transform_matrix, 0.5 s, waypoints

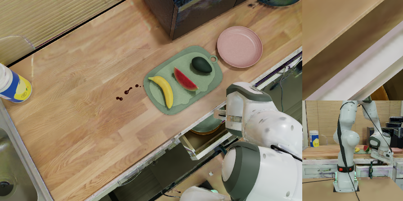R 244 -320 -100, 39 2 -92, -57 -78 -26, 5. Camera 244 83 991, 21 -15 -97, -57 -82 0
matrix: 0.726 -0.567 0.389 0.244 -0.622 -0.783 0.021 -0.320 0.293 -0.257 -0.921 -0.100; gripper: 0.005

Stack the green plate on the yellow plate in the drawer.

matrix: 0.741 -0.543 0.395 0.231 -0.554 -0.827 -0.098 -0.320 0.379 -0.146 -0.914 -0.112; gripper: 0.027
